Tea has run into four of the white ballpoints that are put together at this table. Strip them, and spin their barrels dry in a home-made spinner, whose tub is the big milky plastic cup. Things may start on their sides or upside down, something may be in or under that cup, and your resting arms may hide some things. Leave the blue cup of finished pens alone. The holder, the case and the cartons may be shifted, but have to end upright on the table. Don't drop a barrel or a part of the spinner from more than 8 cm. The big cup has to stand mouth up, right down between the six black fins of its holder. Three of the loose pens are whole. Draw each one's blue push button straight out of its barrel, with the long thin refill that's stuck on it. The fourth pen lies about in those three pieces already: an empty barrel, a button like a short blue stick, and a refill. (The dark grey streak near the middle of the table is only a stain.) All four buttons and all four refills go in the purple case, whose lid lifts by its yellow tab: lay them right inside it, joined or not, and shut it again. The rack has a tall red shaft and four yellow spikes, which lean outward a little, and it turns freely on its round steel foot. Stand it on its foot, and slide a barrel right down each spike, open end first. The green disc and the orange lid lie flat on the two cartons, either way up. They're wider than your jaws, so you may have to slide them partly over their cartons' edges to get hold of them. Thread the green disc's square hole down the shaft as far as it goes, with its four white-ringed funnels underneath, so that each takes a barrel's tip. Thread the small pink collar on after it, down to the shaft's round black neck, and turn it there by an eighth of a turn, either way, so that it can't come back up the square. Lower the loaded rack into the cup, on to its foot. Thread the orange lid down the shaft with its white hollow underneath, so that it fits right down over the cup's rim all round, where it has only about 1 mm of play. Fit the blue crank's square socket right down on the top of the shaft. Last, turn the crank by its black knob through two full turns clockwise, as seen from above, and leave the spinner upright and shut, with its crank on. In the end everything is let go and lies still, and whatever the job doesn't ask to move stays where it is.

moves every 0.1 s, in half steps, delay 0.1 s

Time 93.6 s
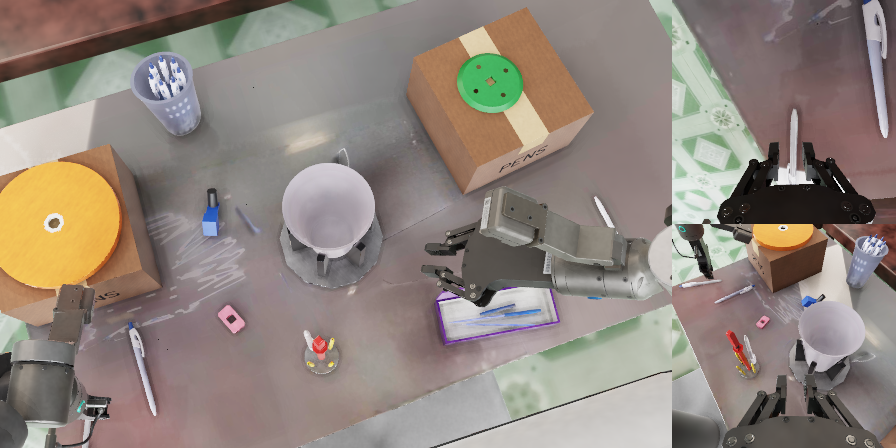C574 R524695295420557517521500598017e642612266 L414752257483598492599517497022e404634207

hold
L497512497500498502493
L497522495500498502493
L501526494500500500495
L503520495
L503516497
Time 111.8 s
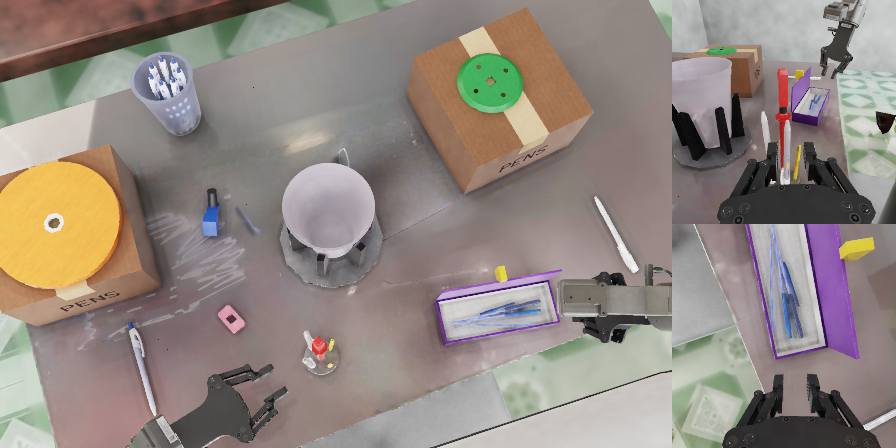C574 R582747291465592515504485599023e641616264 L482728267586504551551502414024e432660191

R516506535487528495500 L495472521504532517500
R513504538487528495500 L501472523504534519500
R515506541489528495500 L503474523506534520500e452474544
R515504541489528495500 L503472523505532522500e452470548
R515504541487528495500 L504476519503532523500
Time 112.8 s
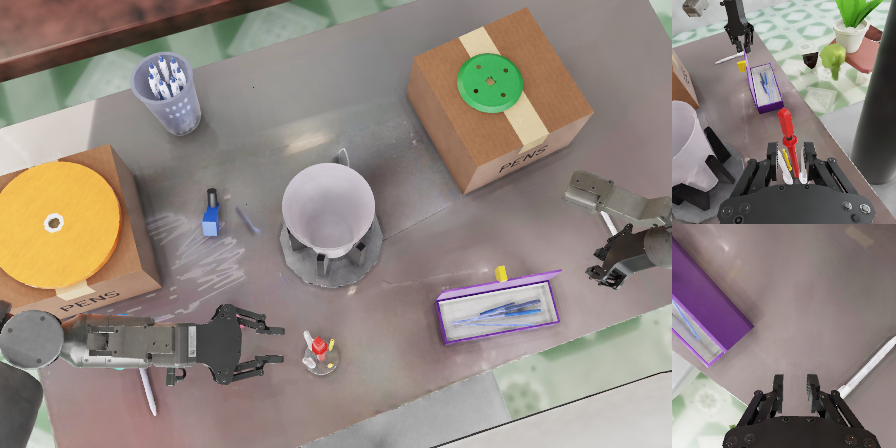C574 R590750307480598506553506585023e638623267 L484715276593536499493515401024e415649209

R515500541489528495500 L509474513505530524500
R513498542489530495500 L514474511507530524500
R515498541488530497500 L517474508507530524500e484468558
R515498541488530497500 L517476506507530524500e485462562
R517500539487530495500 L514480503506530526500
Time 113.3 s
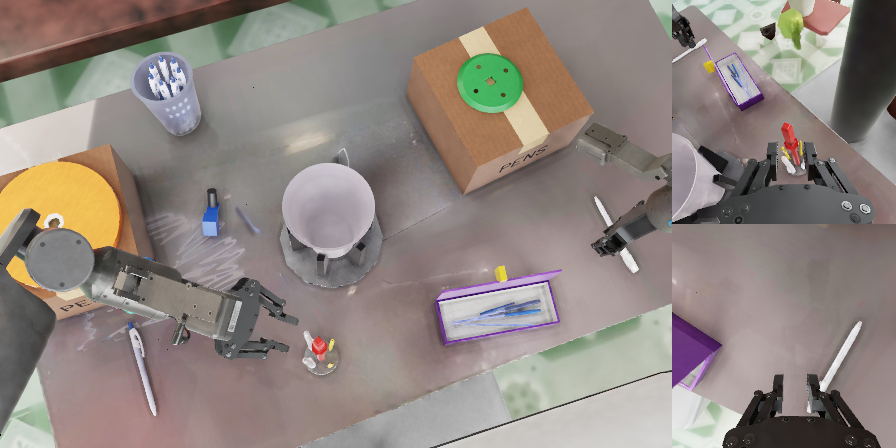C574 R594750316484599499573513567023e635628270 L487710277580556477464514408024e412643222

R513498538488528497500 L518484502506530526500
R512498538488528497500e479528509 L520484501506528526500
R509498525494518499500e486520505 L512490501505518515500e495466546
R503500523494518499500 L511496496505516514500
R508504516490520498500 L512504495504518517500
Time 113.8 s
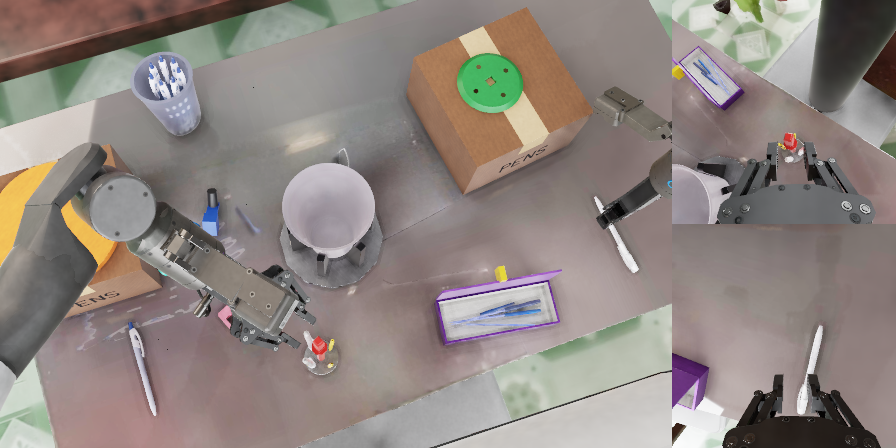C574 R597750323486599492586516549023e630633273 L490707277561571465444508418024e412637235

R505502524494518499500 L518502494505518515500e510476545
R504502517496514499500 L513504497503514513500e507472541
R503504513496512499500 L507506496503512513500
R501504513496512499500 L509506496504510511500
R501504513496512499500 L510506494502510509500
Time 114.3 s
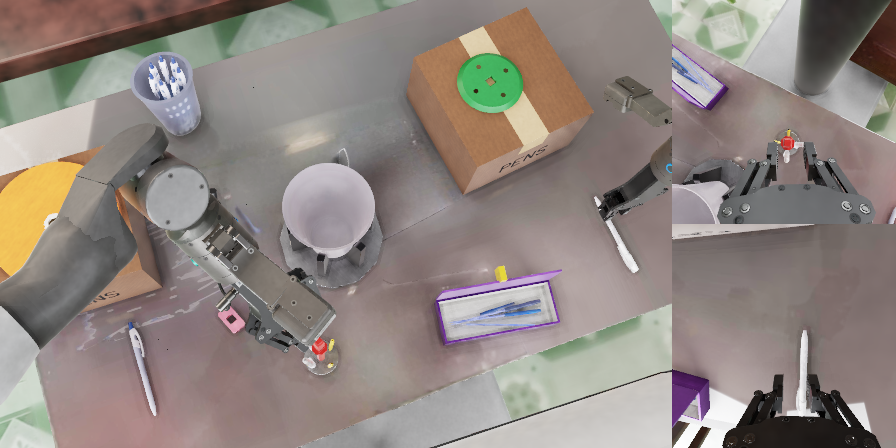C574 R599751326486598488592517536023e627636275 L493708276547579460433503426024e414632244

R500504510496510499500e490498518 L509506496502510509500e508468537
R502504511496508499500e491494519 L509504498502508509500e505458538
R505502505 L498502501502504507500
hold
hold
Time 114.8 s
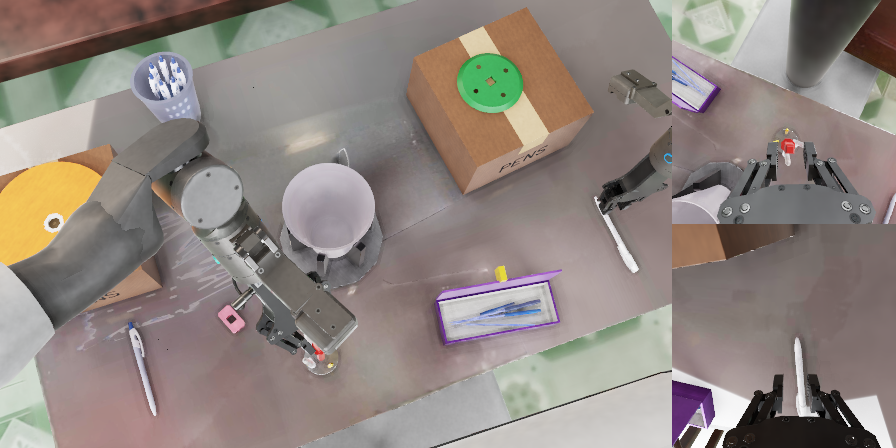C574 R599752328486598487594517529023e624637278 L495709275540582459429500430024e416628250

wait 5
R500518502500500500494 L500518500500504500500
R500532502500500500494 L500532498500508500500
R502534500500500498495 L503534497500508500500
R503522503 L502528499e513484524
R501512502 L502524499e510474527
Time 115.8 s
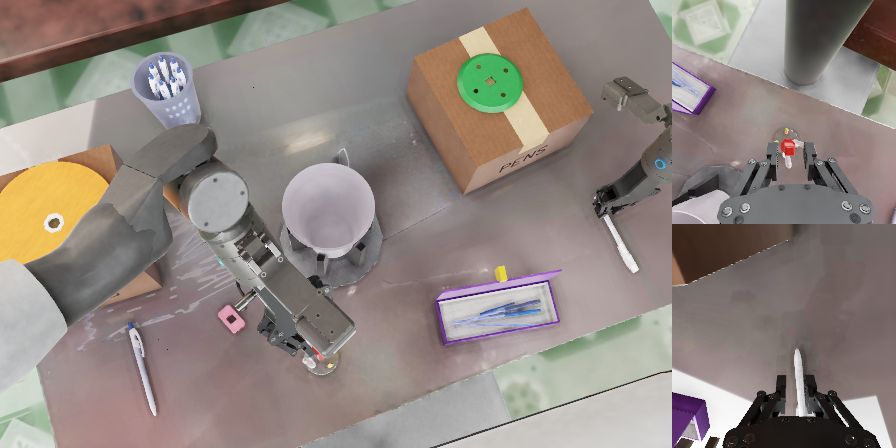C574 R598757328486598487594517529017e621639279 L495714275539582457426500432024e417629251

R501506502 L493520502
R504504501 L498516501
R504504501 L500514500
R502506500e500492510 L500514498e508482518
R502504500e500492510 L500512498e509478521
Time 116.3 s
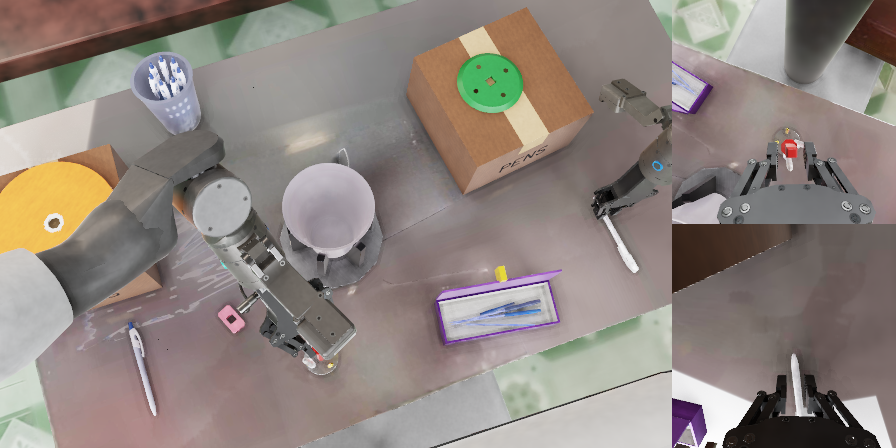C574 R598759328486598487594517529017e620640280 L495718275539582457426500433024e419626254

R508506500 L495506503
R508508502
R504506501
Le504490509
Le504490509
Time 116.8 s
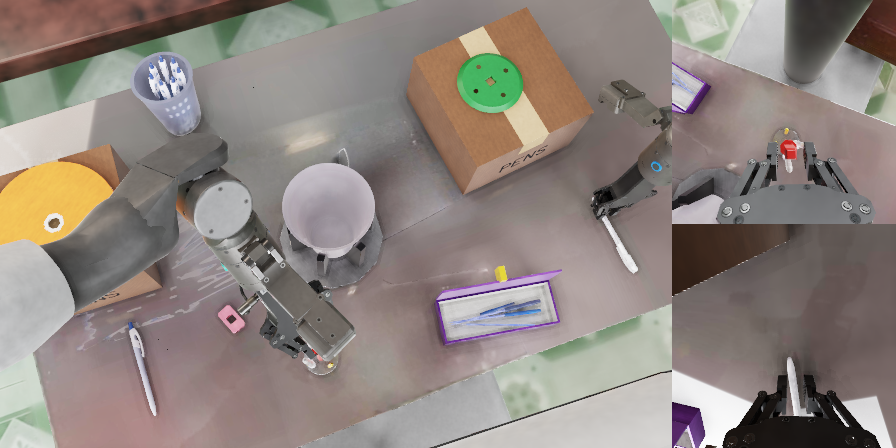C574 R599760328486598487594517529016e619640281 L495719275539582457426500433024e420623257

hold
hold
hold
hold
L500500500500500500475
L500500500500500500475
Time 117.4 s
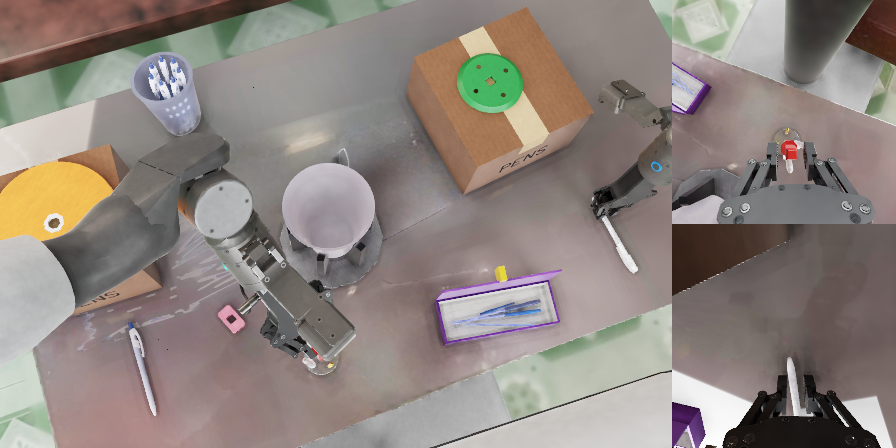C574 R598760328486598487594517529016e619640281 L495719275539582457426500433024e420622258

L500500500500500500485
L500500500500500500490
L500500500500500500490
L500500500500500500490
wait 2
L502500500500484500490
L502500500500468500490
L499500498500462500490
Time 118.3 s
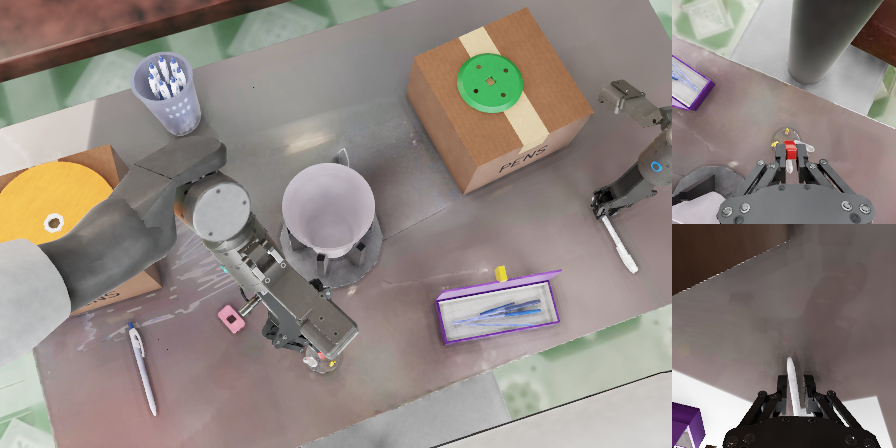C574 R598760328486598487594517529016e619640281 L496719276542582461431500428010e419622256

L499500498500462500490
L499500498500460500490
L499500498498460500490
L499500498498462500490
L500500498500462500490
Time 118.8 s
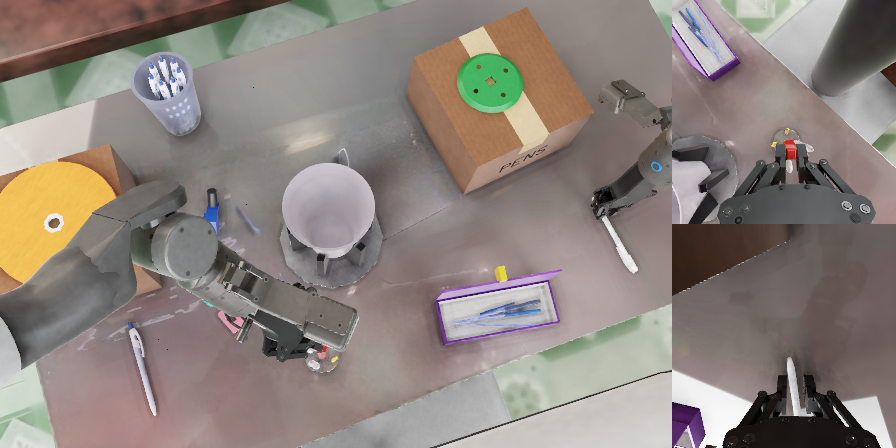C574 R599760328486598487594517529016e619640281 L495719276553582477460500408010e410622246

L501500496500460500490
L499500496500460500490
L499500496498462500490
L499500496498462500490e484518447
L501500496498462500490e486520445
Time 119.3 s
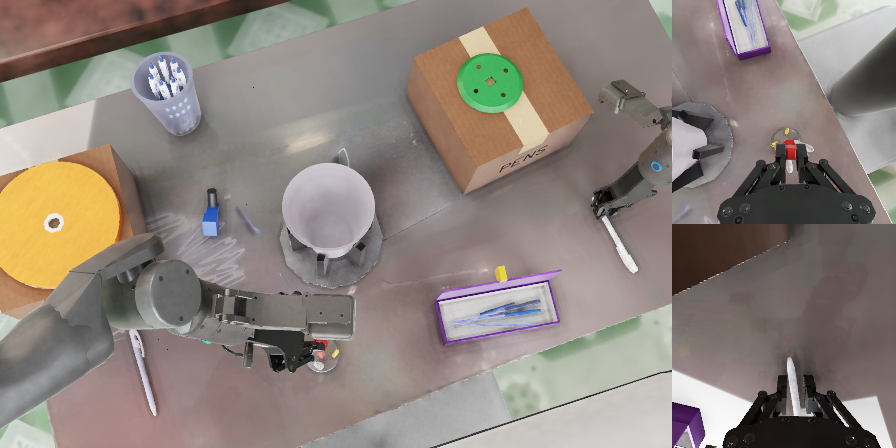C574 R599760328486598487594517529016e619640281 L496719277557582495491500400010e405623236

L501500496500460500490
L501500496500462500490
L499500494498462500490
L499500496498462500490
L501500494500462498490
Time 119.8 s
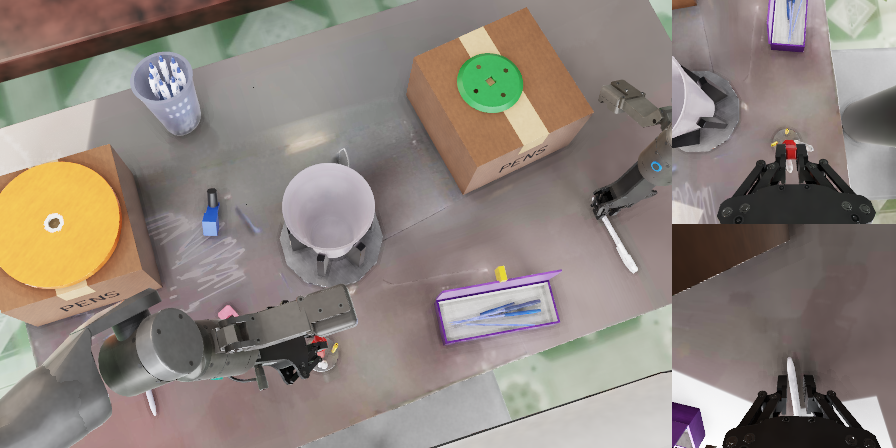C574 R599760328486598487594517529016e619640281 L495719278554582517529500404010e402627224

L501500494500462498490
L501500494498462500490
L501500494498462500490
L502500492498462500490
L502500492498478500490e508522473
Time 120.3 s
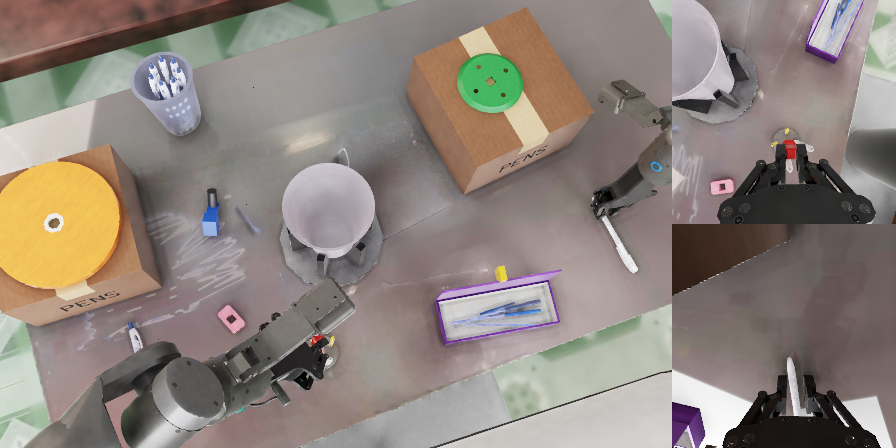C574 R599760328486598487594517529016e619640281 L495719278545582536561501421010e403631216

L504500491e504512482
L503500497
hold
hold
hold
R500502500500500500484 L500500498500500500514
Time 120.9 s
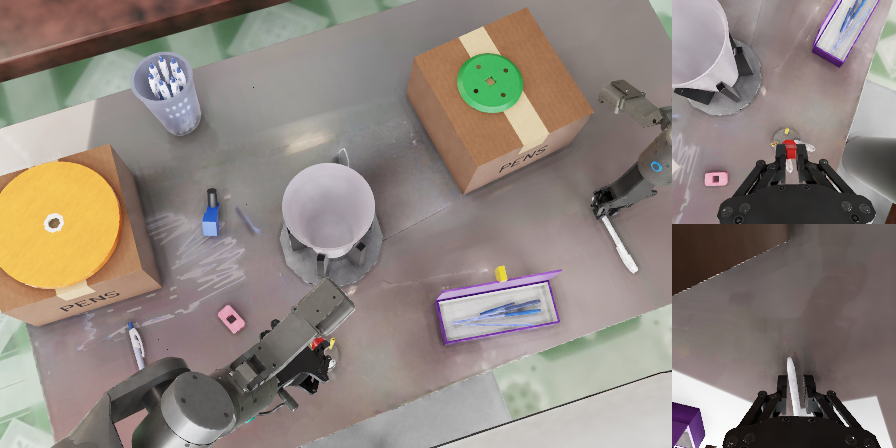C574 R599760328486598487594517529016e619640281 L495719277543582538566500425010e404633213

R500502500500500500484 L500500498500500500514
R502502500500500500490 L500500498500500500513
R504500501500500500490
R502500500500500500490
hold
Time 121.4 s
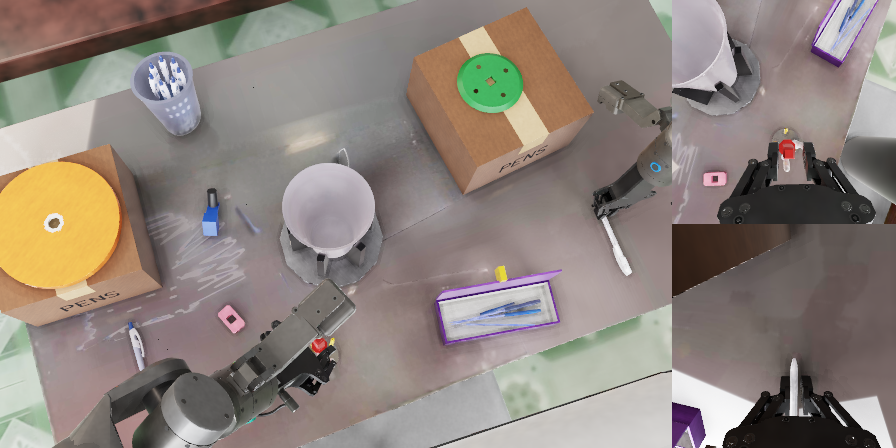C574 R598760328486598486594517529010e619640281 L495719277543582538566500425023e404633213

hold
L498470500
L496440499500502500500
L495428505502504500500
R498470501503498503490 L477452501505514505500
R491442502505498505490 L463474493508524510500
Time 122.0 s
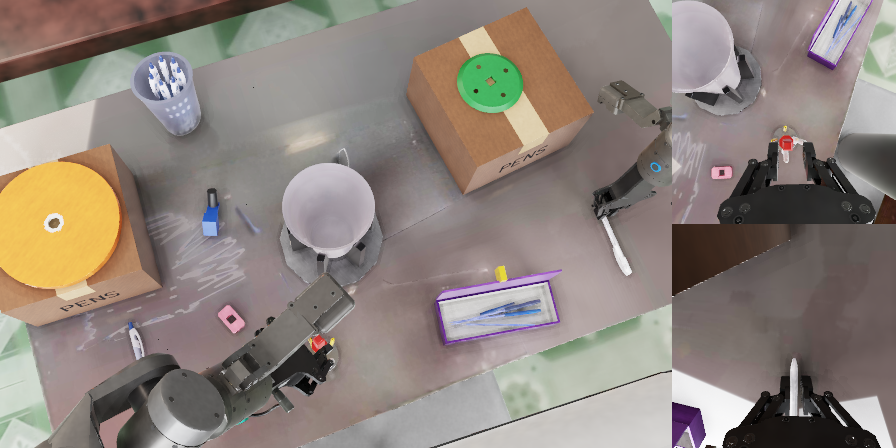C574 R598759328486598487594517529010e620639281 L494710277543582537563501423023e401629212

R489442502503498505490 L461490493506520510500
R463466501511490515490 L461500491505522512500
R440480502517484525490 L455510489508528516500
R433482496518482527490 L449520488507530520500
R433482494521482525490 L451528488507530520500
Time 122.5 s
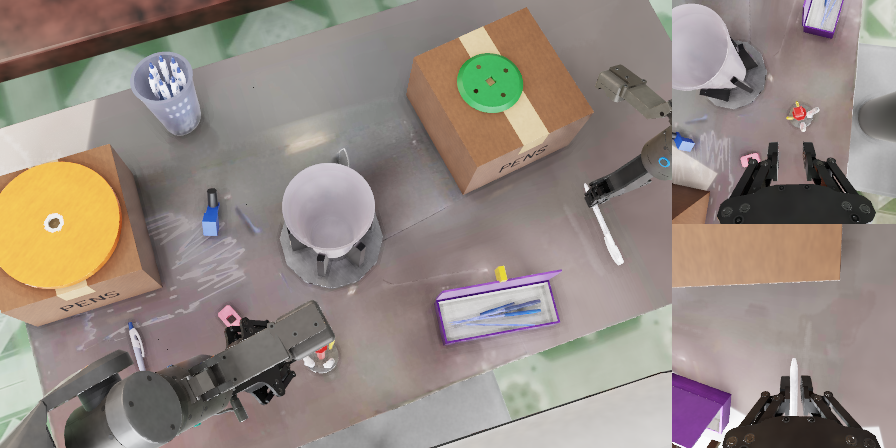C574 R589749330474596495588526539010e628633277 L484709274542585532543513411023e398620208

R434482491521482525490 L457532492507530520500
R434480491518480527490 L457534490507530520500
R435478489518480527490 L459534490507532520500e499500494
R435478489521482525490 L457536490507530520500e499502494
R434478482521482525490 L459536490507528520500
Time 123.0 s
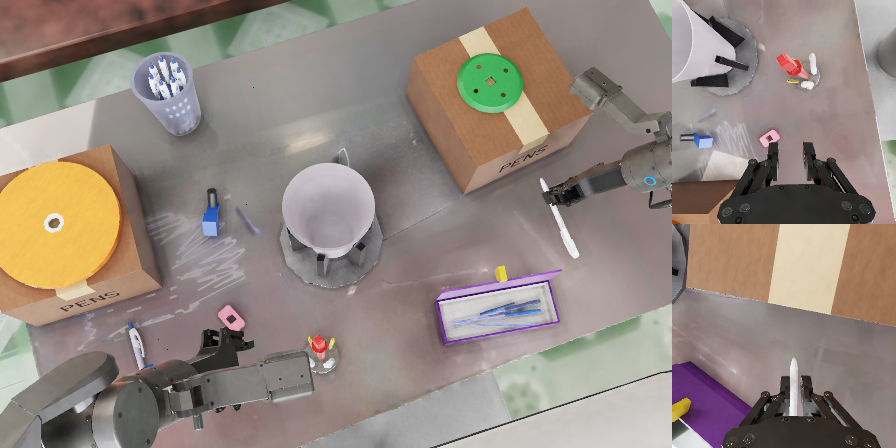C574 R572743330451587507573536558010e631631273 L474716272534590529512526404023e397617208

R433478478520482527490 L460536488506530520500
R434478476519484525490 L462534489506530520500
R434478474519484525490 L463534491506530520500
R456486479510490517490 L479520493503518513500
R458488478511490515490 L479520495503518513500
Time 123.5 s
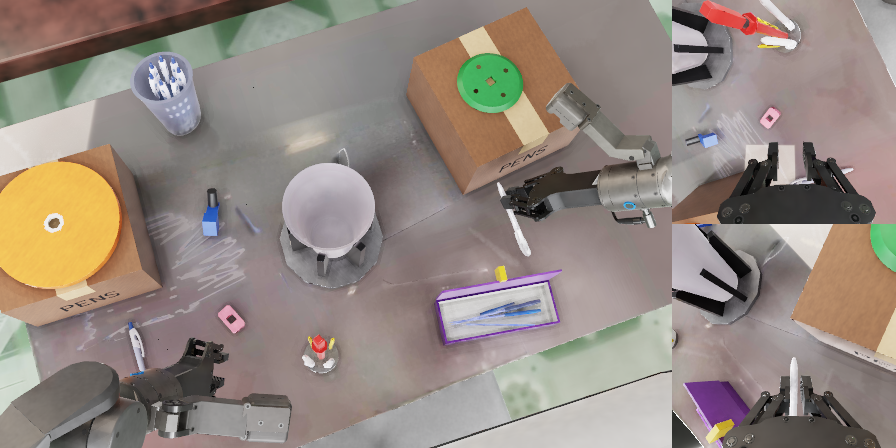C574 R556737326432572513555538574010e632632271 L464725269525593527482532407023e397617209

R444480476518488521490 L472524495504524517500
R453484474510490517490 L477520494501518513500
R457486471510490517490 L479520495502518511500
R447476471517488523490 L472524495505524515500
R456484471510490517490 L477522494503518515500
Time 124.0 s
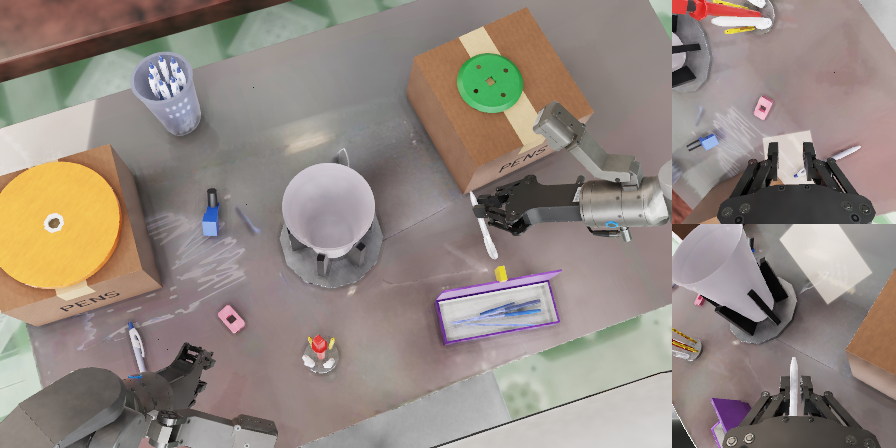C574 R544732322420558515541535584010e631635269 L458729269519595526462532413023e397617210

R458484469511490515490 L479520493501518513500
R446476467516488520490 L472524495503524515500
R453482464512490517490e490524483 L475522494503520515500
R457482465512490517490e490524481 L477520494503520515500e502510500
R451472466515490522490 L474522496502524517500e504510501
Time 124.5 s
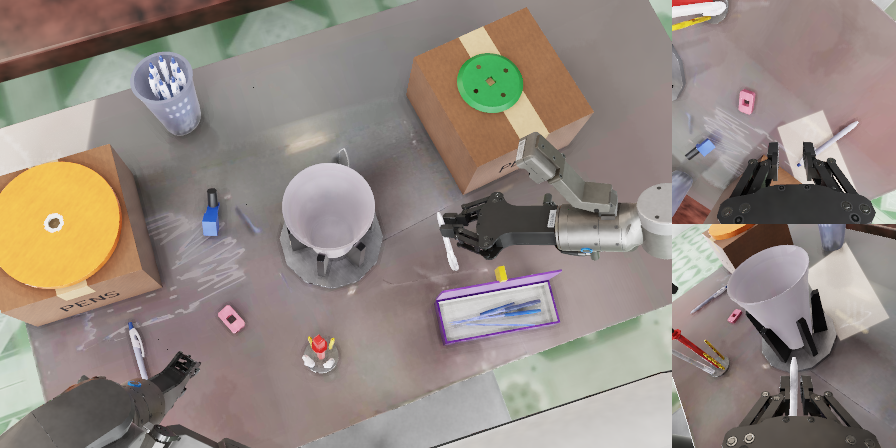C574 R532727314411543513528530591010e629640267 L452735267511596527442528423023e397618212

R458478469512492517490 L477520494501518513500
R463480464513492515490 L479520495501518513500
R460476453514490520490 L477522492503522515500
R460480451512490519490 L479520495501520515500
R465482448512490517490 L477520494501518515500
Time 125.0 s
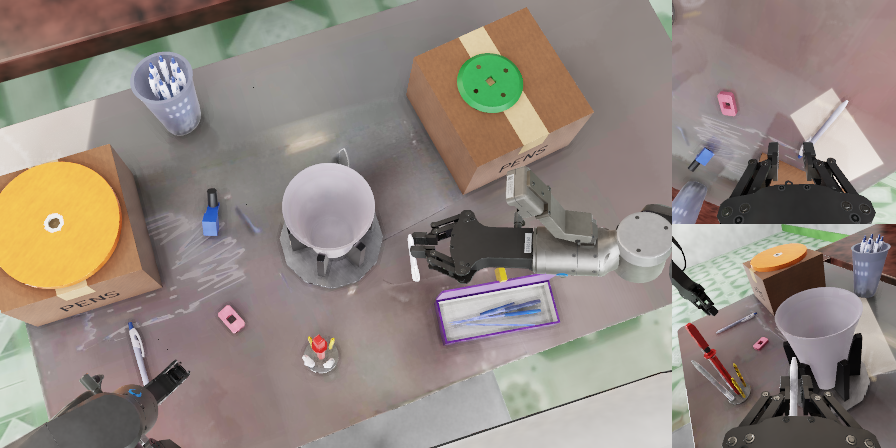C574 R522721306404527510516521596010e626644264 L447739267504596528427522435023e398620212

R464478446512490517490 L474520496503520515500
R462480444512490517490 L475522494501520515500
R464478444512490517490 L477520494501520515500
R464478442512490517490 L476520496502520517500
R466480445512490517490 L477518494501520515500
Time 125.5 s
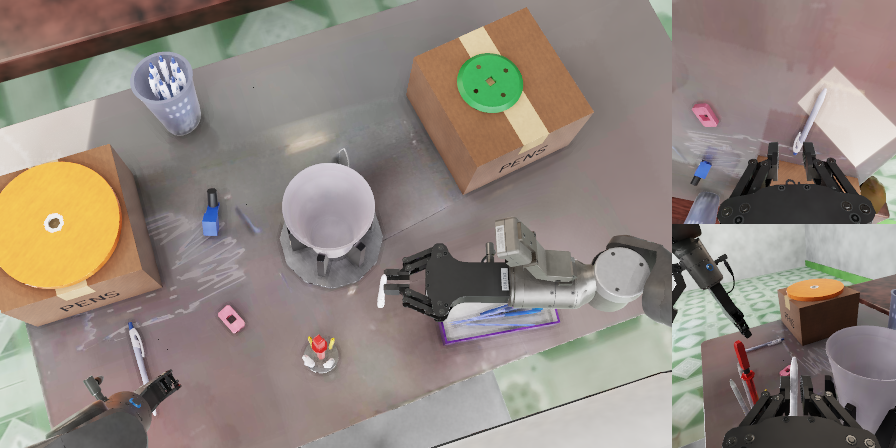C574 R512714292400509502503509600010e622649262 L440744266496595530414512451023e398621215

R479488466506494510490 L486512497500512508500
R477500482 L488510497501508506500
R471504485e485518484 L490508500500510508500
R467502482500500502490e481520483 L488510497500510508500
R474500490 L492508500501508506500
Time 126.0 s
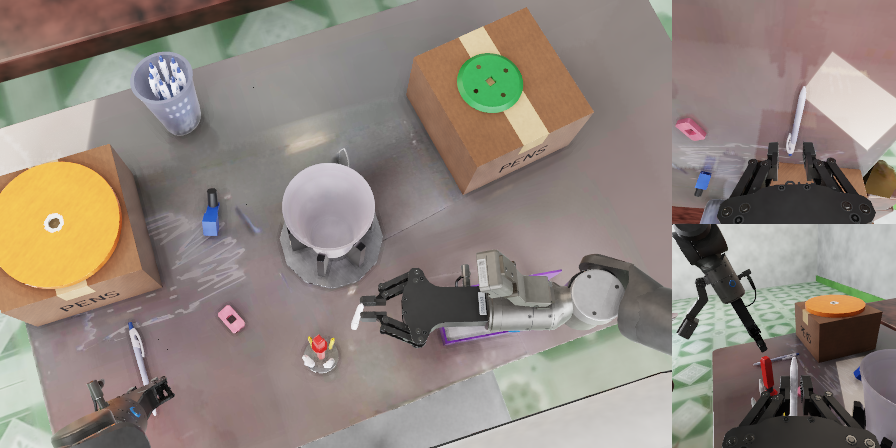C574 R505713284400503498499505600010e619653259 L437747265492595531408505461023e399622216

R481500493501500502490 L492506498499506504500
R485502494 L494504499499504504500
R487502495 L494504501501504504500
R488500497 L494504501
R489500495 L494504499499504504500
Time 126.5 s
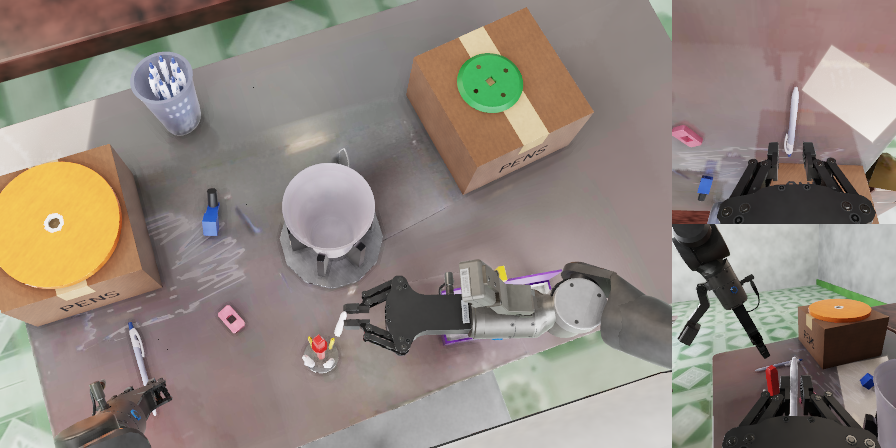C574 R501713282400502498498505600010e616656258 L435748265490594532406502465023e399622217

R487500495 L496504499
R487500495 L496504499500504502500e501506494
R493500496 L496502501e500504492
L496502499
hold
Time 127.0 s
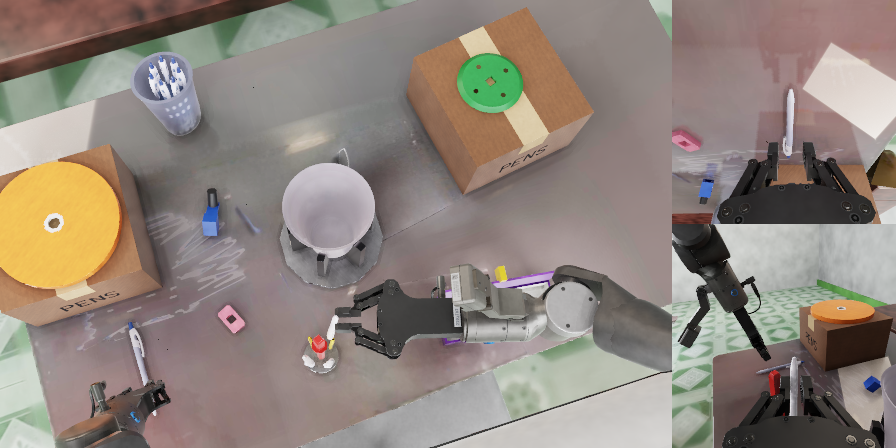C574 R498713281400502498498505600010e615657257 L435749265489594532405500468023e399623216

hold
R502508499
R505514497
R505514497
R502512499
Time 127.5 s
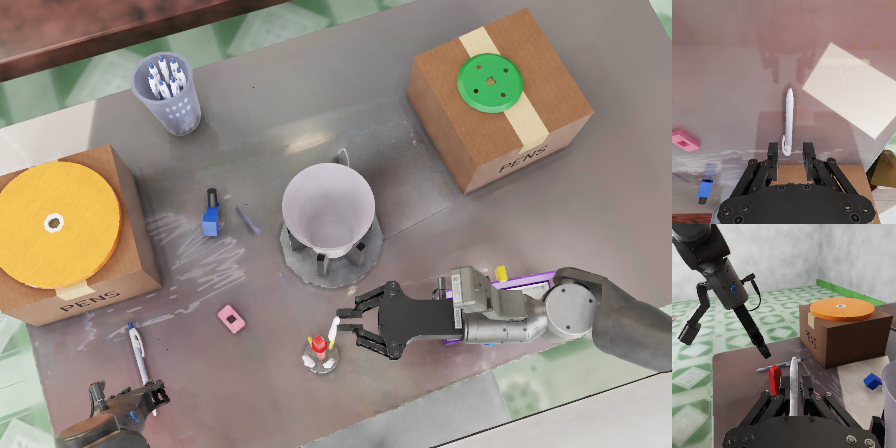C574 R499715281400502498499505600010e614657257 L434749265489594532405500468023e399623216

R500512500
R500514500
R500514500
R500510500
R500504502
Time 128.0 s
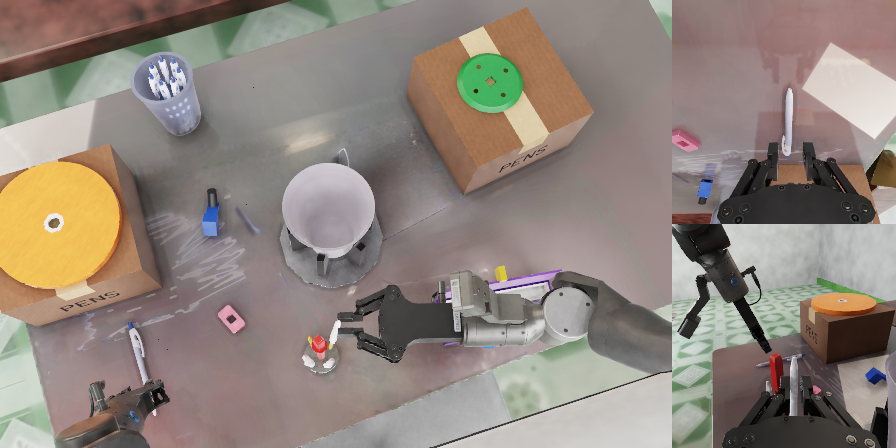C574 R499718281400502498498505600010e612658257 L434749265489594532405500468023e399623216

hold
hold
hold
hold
R498522500
R497542497
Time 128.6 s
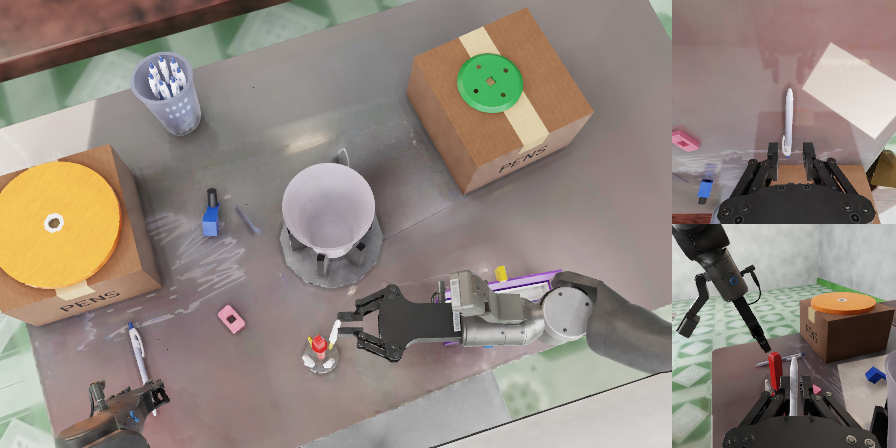C574 R499719281400502498498505600010e611659257 L434749265489594532405500468023e399623216

R499548498
R500530500
R500524500
R500524500
R500524500
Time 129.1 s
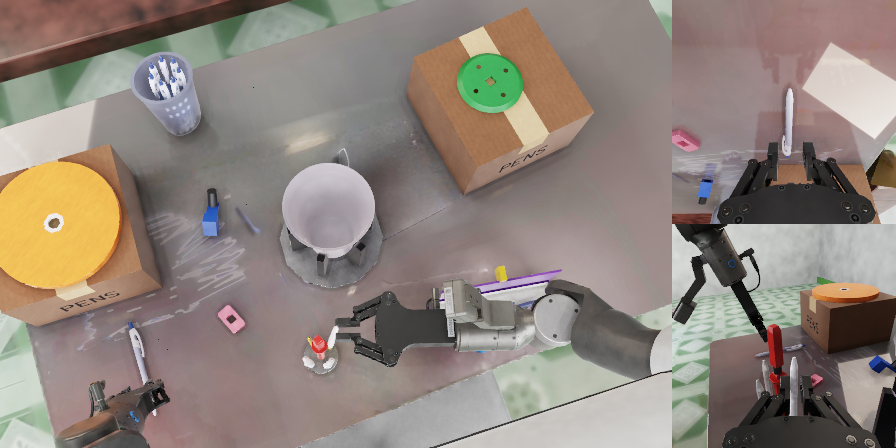C574 R498727280400502498498505600010e604663257 L434749265489594532405500468023e399623216

R500520502
R500518500e480510489
R500516500e480510487
R500516502
R500516502
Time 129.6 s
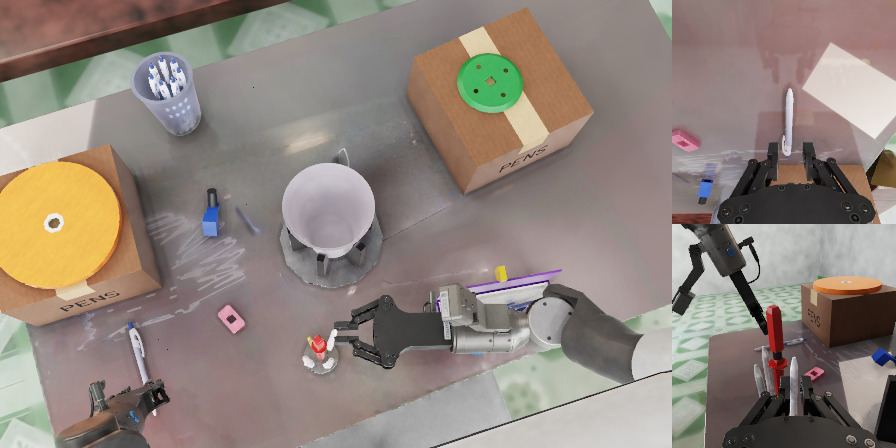C574 R498732280400502498498505600010e599665256 L434749265489594532405500468023e399623216

R501510502
R501504504
hold
hold
hold
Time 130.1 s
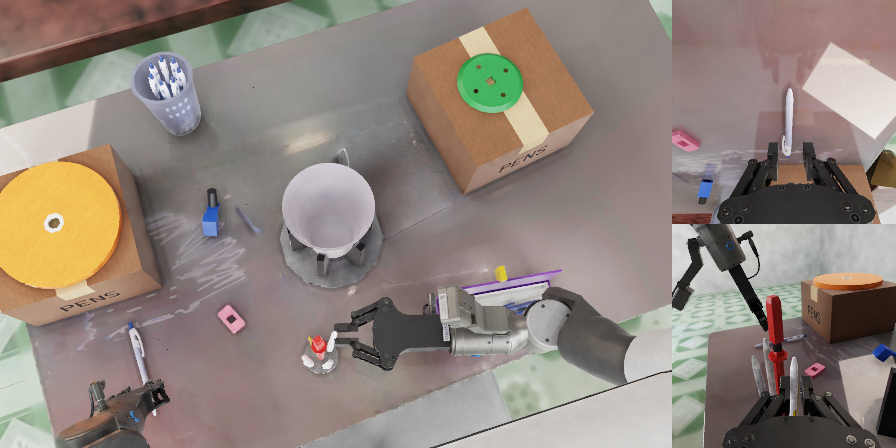C574 R498733280400502498498505600010e597666256 L434749265489594532405500468023e399623216

hold
R501498502500500500514 L500530500500500500492
R500498502500500500508 L500560500500500500492
R500500502500500500506 L499558498500498500494
R529488501 L499534498
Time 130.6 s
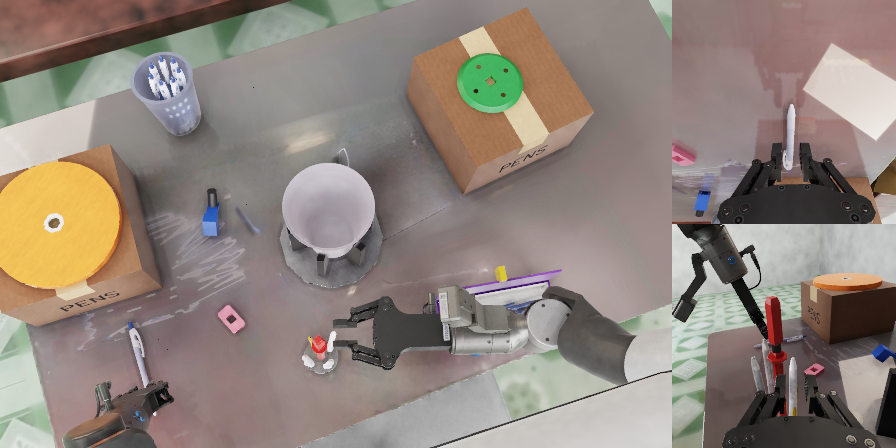C574 R498733280400502498498505600019e598665256 L434755265489594532405500468016e401627219

R555474501 L498518500
R564476499 L500512502
R553464500504508499500e564474466 L500510500
R550454506507516498500e573466452 L500508500
R537462507504516499500 L500504500
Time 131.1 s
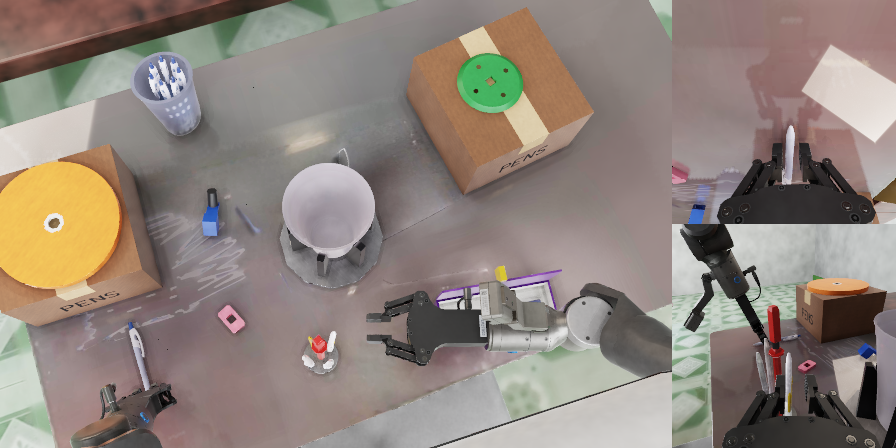C574 R510727281400503502502502600018e610660252 L434760265489594532406500467015e403630220

R537460509507518496500
R543454510510524492500
R534464504507516496500
R531462501507516496500
R540454512510524492500
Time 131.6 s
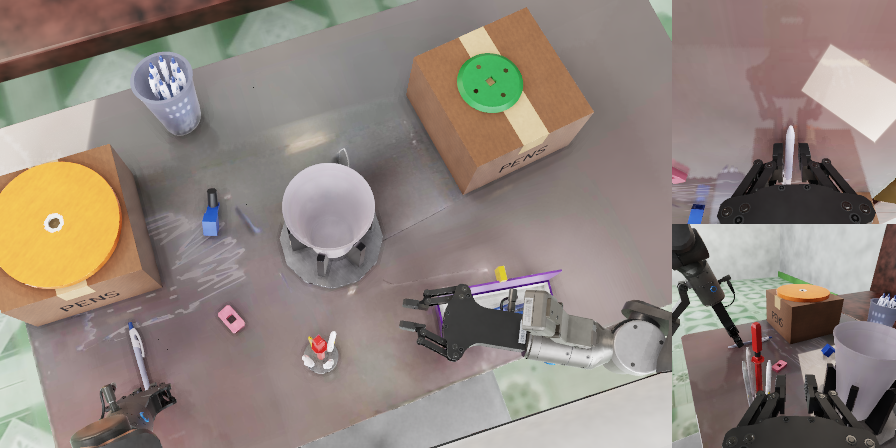C574 R519717285402506519519495598018e624651244 L434760265489594532406500467014e403630220

R534462504508518494500
R531462501506516493500
R534460506508518492500
R532460504508516492500
R516476500503508495500
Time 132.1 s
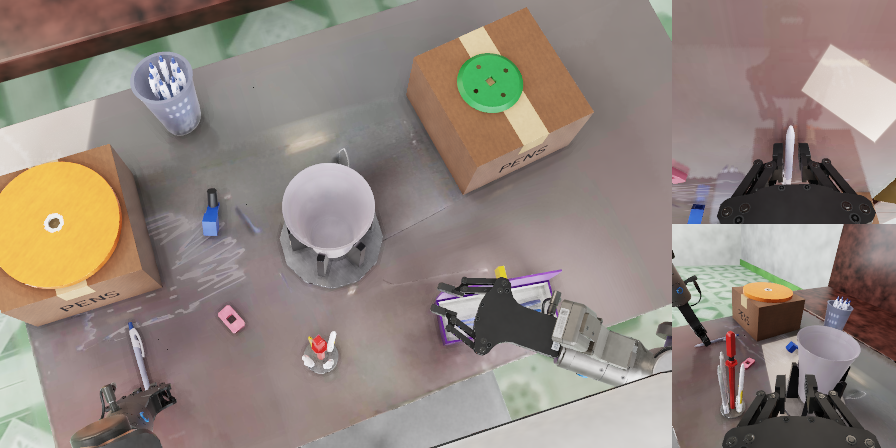C574 R528707288408510537535485592018e633640238 L434760265489594532406500467014e403630220

R515480499503506497500
R516480502503508497500e512478482
R516482500503508495500e512476482
R514484501503508497500
R510486500503506497500
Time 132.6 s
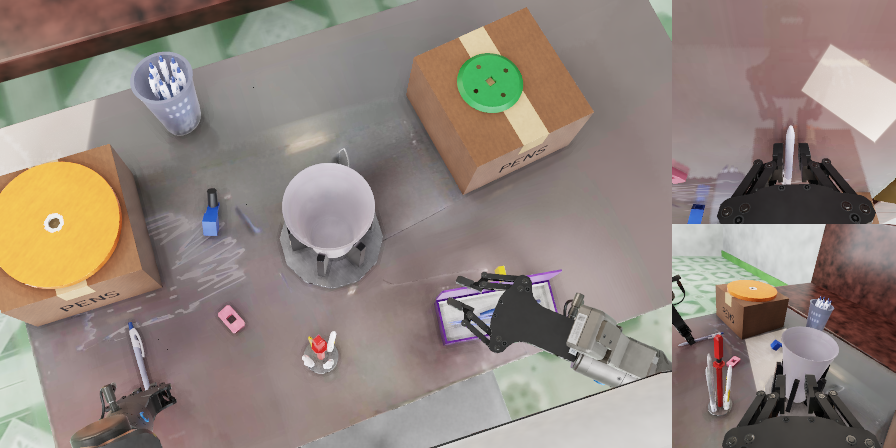C574 R532702289411512544541481589018e637634235 L434760265489594532406500467014e403630220

R509490498
R509490498500504498500
R508490500501504496500
R506490499501504496500
R506492499
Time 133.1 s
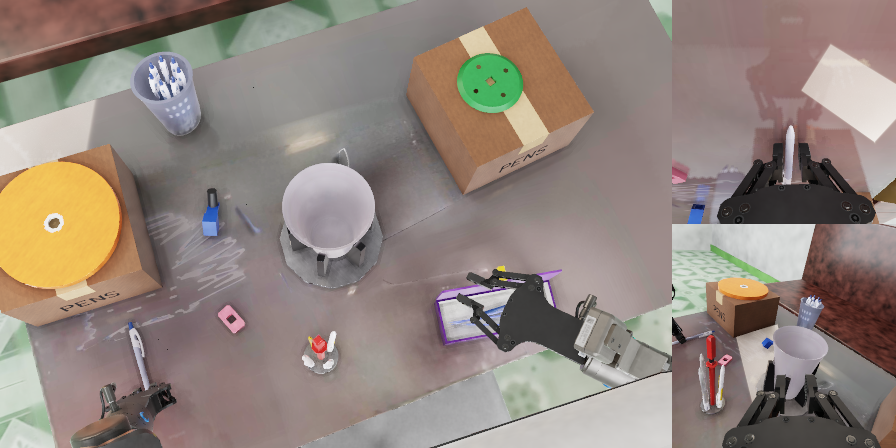C574 R534700289413514548545479587018e639631234 L434760265489594532406500467014e403630220

R503496497
hold
hold
hold
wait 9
L502504499500500500485
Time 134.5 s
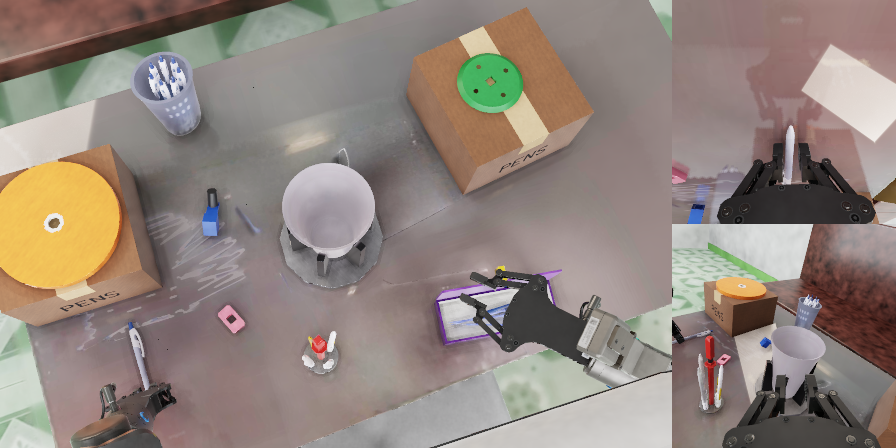C574 R535699289414514549545478587018e640629234 L434760265489594532406500467014e403630220

L502504499500500500485
L502502499500500500491
L502502499500502500491
L502502499500502500491
hold
hold
